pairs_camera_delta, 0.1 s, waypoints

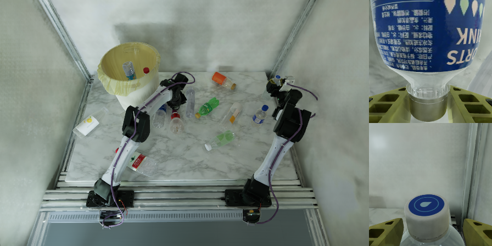R 498 -229 1096, -8 -86 50, 99 -4 9, 56. L -38 -105 1142, 9 22 97, 87 -49 3, 29. Camera 963, 1 -51 -86

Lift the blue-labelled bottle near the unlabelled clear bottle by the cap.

R: position x=-5 y=-17 z=-44 rotation rx=+2.4 ry=+1.2 rz=-1.3 grip=+1 | L: position x=+23 y=-25 z=-68 rotation rx=+4.8 ry=+4.2 rz=+1.4 grip=-29
